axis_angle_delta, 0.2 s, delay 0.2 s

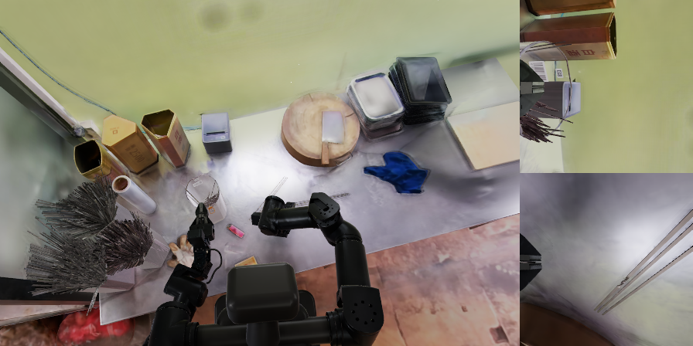R 460 -156 40, 64 -42 -65, 73 5 68, 2. L 408 198 265, 99 4 -12, 4 -100 0, 0. Camera 64 -11 1373, 39 -1 -92, -7 -100 -2

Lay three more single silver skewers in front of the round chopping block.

right position: -1.3 -0.9 -1.3; rotation: -0.71 0.47 0.52 2.9; gripper: 0.0
left position: -0.2 -0.1 -0.7; rotation: 0.13 0.96 -0.23 1.1
